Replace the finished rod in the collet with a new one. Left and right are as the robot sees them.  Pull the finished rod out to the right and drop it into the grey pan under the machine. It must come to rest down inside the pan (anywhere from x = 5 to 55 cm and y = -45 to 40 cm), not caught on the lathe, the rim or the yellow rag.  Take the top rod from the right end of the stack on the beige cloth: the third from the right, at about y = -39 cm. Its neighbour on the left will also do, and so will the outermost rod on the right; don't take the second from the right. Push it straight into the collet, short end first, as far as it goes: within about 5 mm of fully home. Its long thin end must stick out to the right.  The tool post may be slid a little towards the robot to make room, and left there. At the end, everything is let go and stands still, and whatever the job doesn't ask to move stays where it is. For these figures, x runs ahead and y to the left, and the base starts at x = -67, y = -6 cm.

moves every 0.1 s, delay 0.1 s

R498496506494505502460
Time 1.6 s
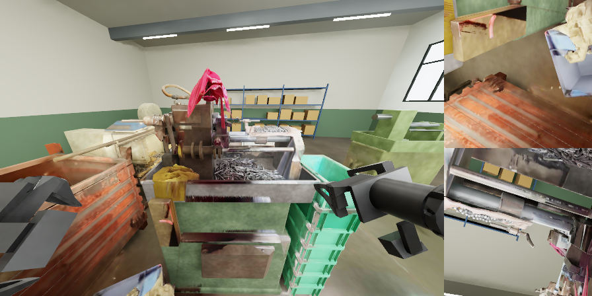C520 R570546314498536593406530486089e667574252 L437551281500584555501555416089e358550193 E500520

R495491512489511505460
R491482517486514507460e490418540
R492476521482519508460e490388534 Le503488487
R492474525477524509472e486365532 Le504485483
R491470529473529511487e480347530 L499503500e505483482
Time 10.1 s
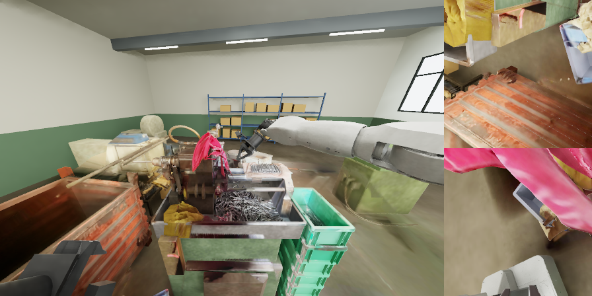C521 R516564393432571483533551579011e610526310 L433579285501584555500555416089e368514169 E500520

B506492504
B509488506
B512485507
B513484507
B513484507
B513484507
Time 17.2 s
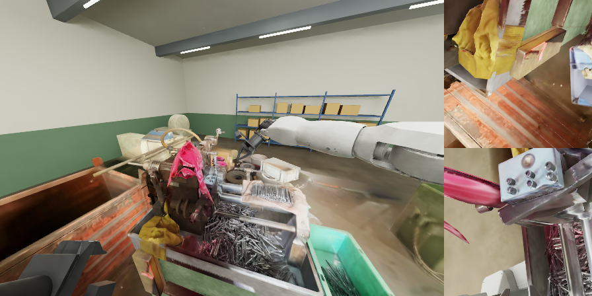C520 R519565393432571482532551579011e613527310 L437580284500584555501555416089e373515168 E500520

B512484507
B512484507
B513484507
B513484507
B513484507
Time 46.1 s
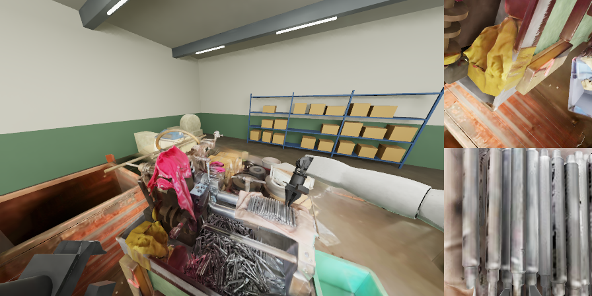C520 R582616363458583463412473540011e649563284 L439581281501584555500555416089e374517166 E500520

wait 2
R501499501
R502499501
R502499501500500500489
R501498500500500500490
hold
R500498500
R500498500
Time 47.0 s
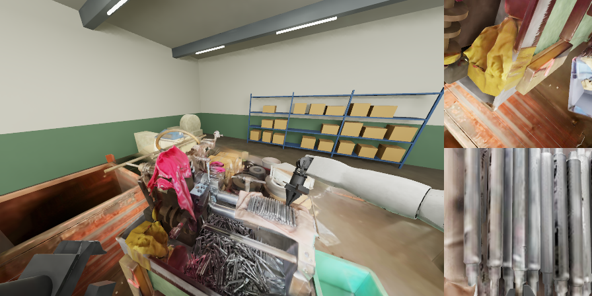C520 R582616363458583464412473540005e649563284 L439581281501584555500555416089e374517166 E500520

R500498500
R500498500
hold
R500498500
R500498500
hold
hold
R500498500
R500498500
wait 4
R502488498
R504477496
R497470497499505498496
R488464501498509497496
R475463503497513495496
R467464504495515494496
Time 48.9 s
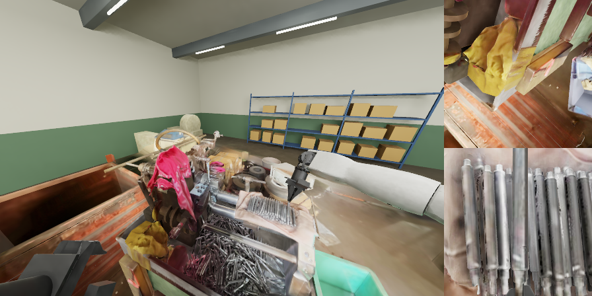C520 R581607362458583464416478549005e649559284 L439581281501584555500555416089e374517166 E500520

R461467505495516493496
R461470506495516493496
R463479508495516493496
R465485510495516493496
R466491513495516492496
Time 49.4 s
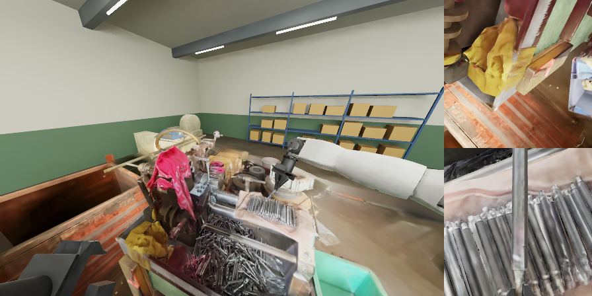C520 R564594365458585468432494573005e643552290 L439581281501584555500555416089e374517166 E500520

R466495514494516492496
R466496516495517493496
R465496516495517493496
R466497515494516492496
R466497516494516492496e470500519
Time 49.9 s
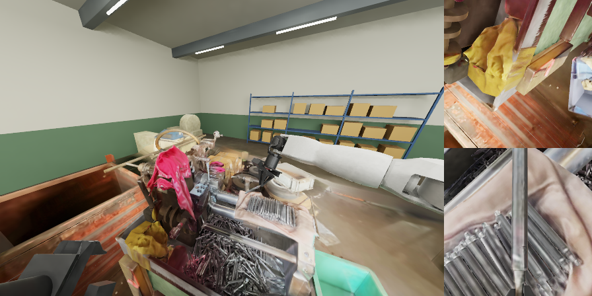C520 R549593372460587471458510590005e632549299 L439581281501584555500555416089e374517166 E500520

R464497516495516493496e469501519
R464498514495517493496
R466503513493517492496
R465499515494516493496
R464496515495516494496
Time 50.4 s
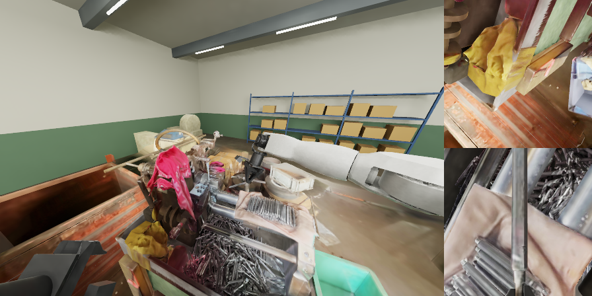C520 R534595380465590474490524596005e618548307 L439581281501584555500555416089e374517166 E500520

R463495514495516494496
R464497512496513494496
R468500510497509496496
R477500505498504498496
R482501503
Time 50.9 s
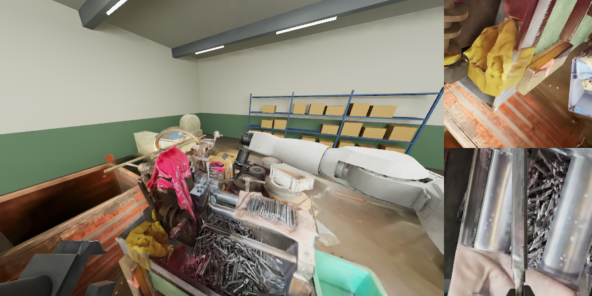C520 R519594386467591475513530594005e602547313 L439581281501584555500555416089e374517166 E500520

R485501503
R486502503499501500496
R488502501
R488501500
R490501500
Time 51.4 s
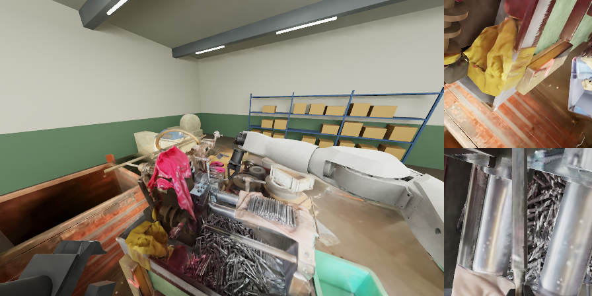C520 R513595387467591475515531594005e596547315 L439581281501584555500555416089e374517166 E500520

R491500501
R491500501
R493500500
R494500500
R495500500
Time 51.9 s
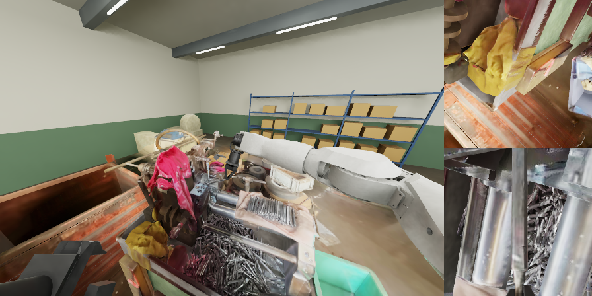C520 R510596388468591475515531594005e593548316 L439581281501584555500555416089e374517166 E500520

R496499501
R497499500
R498498500
R499498499
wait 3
R496499502
R493500503
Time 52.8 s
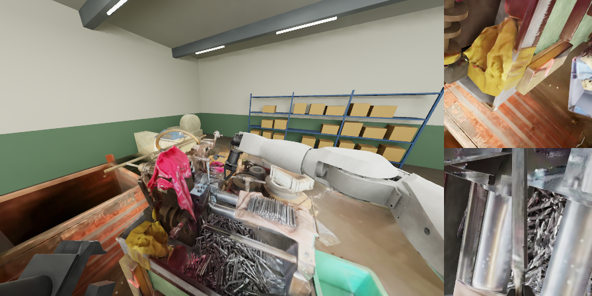C520 R509596388467591475515531594005e591548316 L439581281501584555500555416089e374517166 E500520

R492500503
R491500501
R492499502
R494499502
R494499502
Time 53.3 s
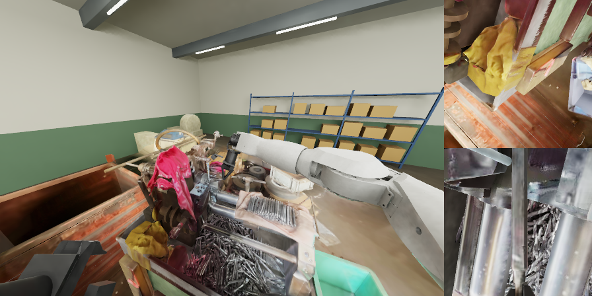C520 R505597390467591475516531594005e588548316 L439581281501584555500555416089e374517166 E500520

R494499501
R496499500
R498499499
R498499499
R498498499
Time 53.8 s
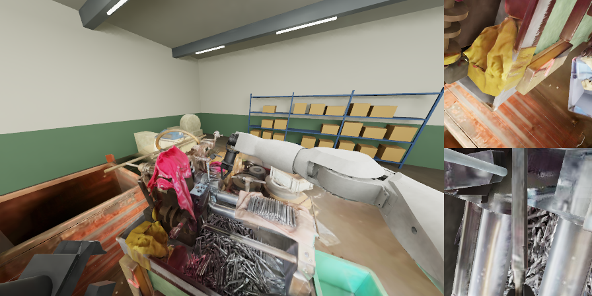C520 R504597390467591475516531594005e586549317 L439581281501584555500555416089e374517166 E500520

R498498499
R498498499
R498498499
R499499499
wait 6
R498500497
R497502495
R497502495
R497500498
R496497499
R496495501
R498493503
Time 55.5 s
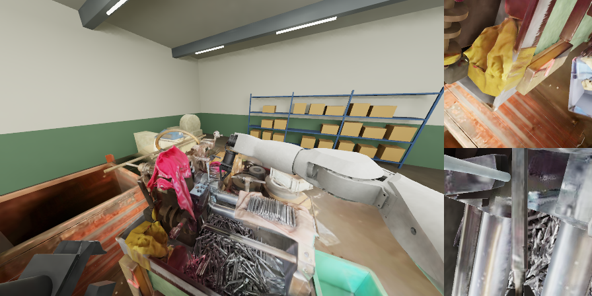C520 R503598390468591475516531594005e586549317 L439581281501584555500555416089e374517166 E500520

R501491504
R503492504
R503493505
R502494504
R500495504
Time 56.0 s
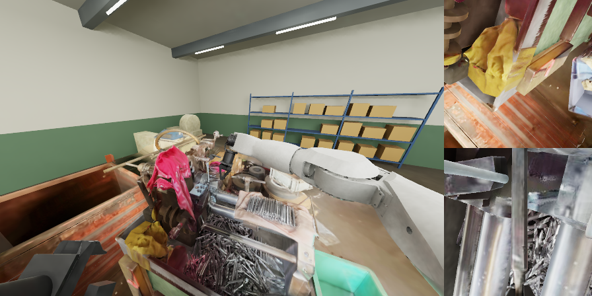C520 R503597390468591474515532594005e584549317 L439581281501584555500555416089e374517166 E500520

R499497502
R497498501
R497499500
R497500499
hold
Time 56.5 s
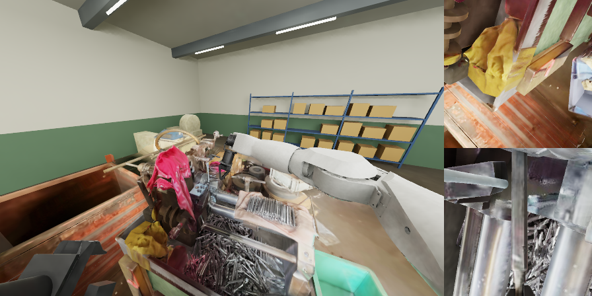C520 R502598390468591474515532594005e583549317 L439581281501584555500555416089e374517166 E500520

R500497501
R500496502
R501497502
R501498501
R500497501
R500497501
R500498501
hold
hold
R500498500
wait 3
R501500498500504502496
R501503495500507505496
R501504493499508507496
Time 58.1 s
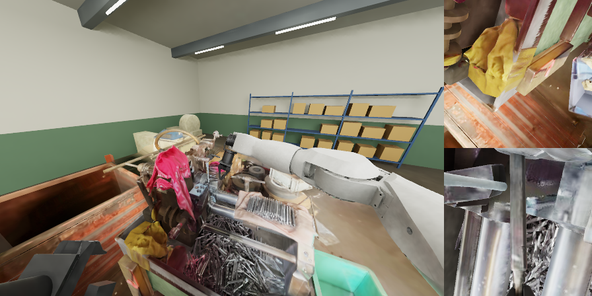C520 R501597390465591477518531593005e585550317 L439581281501584555500555416089e374517166 E500520

R502507491498508507496
R501508492499507506496
R500508492500507507496
R500507492500507506496
R500506492501507506496
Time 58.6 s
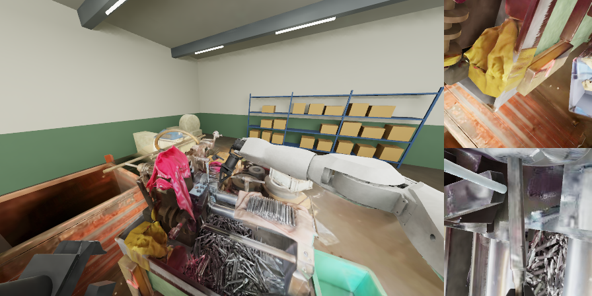C520 R501600388450585482528535589005e598553314 L439581281501584555500555416089e374517166 E500520

R496507492501508508496
R493511491501510510496
R488510494498508509496
R485509497496504507496
R480506500498500503496
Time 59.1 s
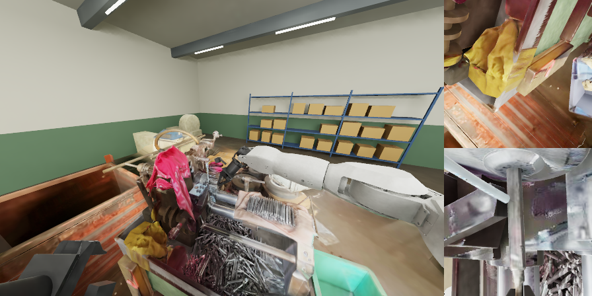C520 R498603385437577491536539585005e607558312 L439581281501584555500555416089e374517166 E500520

R480502503
R482500503e483490506
R488500501e488489504
R492499501
R491498502
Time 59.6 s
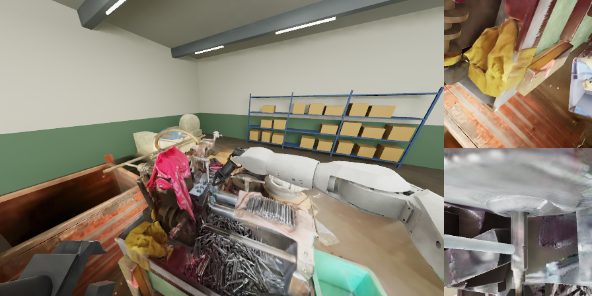C520 R491604387436576491536541584005e601557314 L439581281501584555500555416089e374517166 E500520

R491499502
R491500502
R493500501
R494500501
R495500501
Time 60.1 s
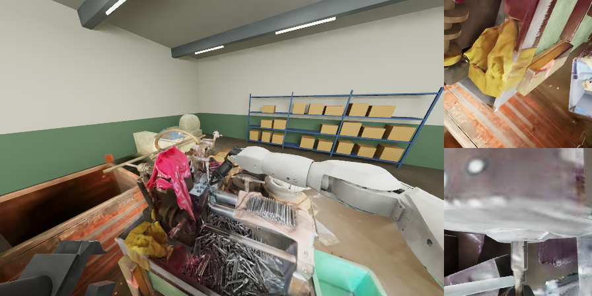C520 R487604388436576491536540584005e597557315 L439581281501584555500555416089e374517166 E500520

R496499500
R497499499
R498500499
hold
R498500499
R498499499
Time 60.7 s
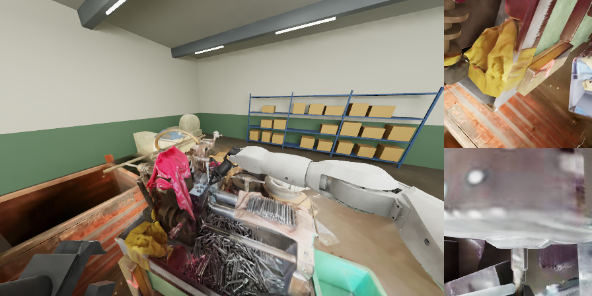C520 R487604389436576491536541584005e596557315 L439581281501584555500555416089e374517166 E500520

R498499499
R498498499
R498498499
R498499499
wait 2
R499498500
R499498500500500500514
R499498500500500500507
R500498500500500500505
R503499499
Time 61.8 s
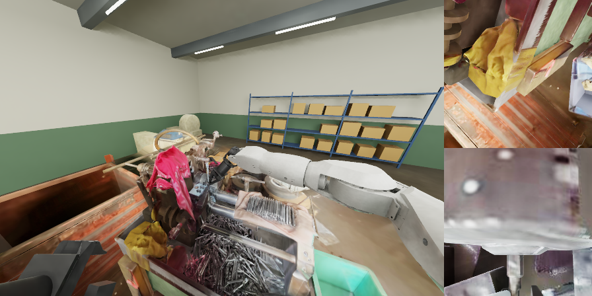C520 R486604390435576492535539585013e595557315 L439581281501584555500555416089e374517166 E500520

R503498499
R503498499
R502498499
R509495498
R517491497
R526477498500502503500
R532465503501503506500
